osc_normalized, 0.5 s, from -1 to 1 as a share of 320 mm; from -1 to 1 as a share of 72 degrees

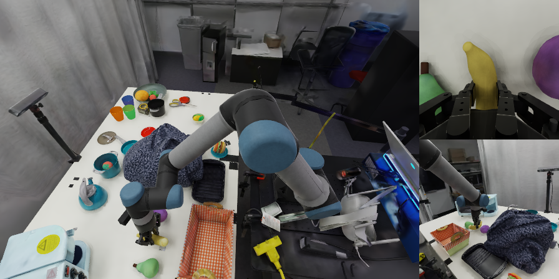R 575 284 39, -9 16 -98, -25 -96 -13, 27. Camera 316 527 910, 8 -68 -73, -99 -12 0

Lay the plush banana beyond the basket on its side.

[-0.001, 0.000, -0.001, 0.000, 0.000, 0.000, 1.00]
